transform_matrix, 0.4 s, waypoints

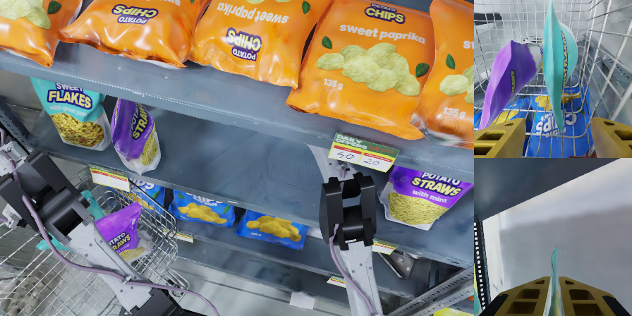R 635 168 267, 62 69 38, 76 -65 -6, 4. L 201 580 -43, 0 -9 -100, 39 92 -8, 47. Camera -92 34 1059, 43 12 -89, 27 -96 0
right matrix: -0.202 0.761 0.616 0.635 -0.321 -0.646 0.692 0.168 0.925 -0.058 0.375 0.267; gripper: 0.004
left matrix: -0.920 0.391 -0.003 0.201 0.390 0.917 -0.089 0.580 -0.032 -0.083 -0.996 -0.043; gripper: 0.047

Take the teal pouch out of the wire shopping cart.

right matrix: -0.196 0.784 0.589 0.626 -0.346 -0.617 0.706 0.177 0.917 -0.066 0.393 0.270; gripper: 0.000
left matrix: -0.923 0.386 -0.007 0.199 0.385 0.920 -0.078 0.579 -0.024 -0.075 -0.997 -0.055; gripper: 0.046
